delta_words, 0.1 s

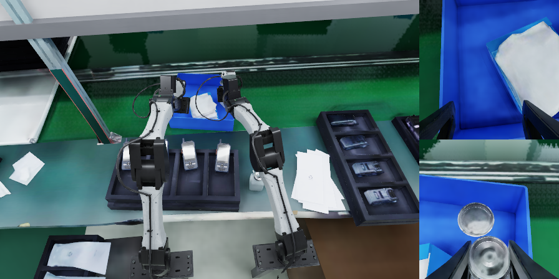R 62 782 824, -8 46 89, 100 -1 10, 34. L -144 762 709, 12 74 66, 98 0 -17, 64. Camera 889, -2 83 56, 100 2 0

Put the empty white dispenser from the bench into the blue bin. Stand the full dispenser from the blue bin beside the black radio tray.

R down 9 away 1 tipnear 1 tipleft 1 close 34 L down 10 near 2 tipnear 1 open 1
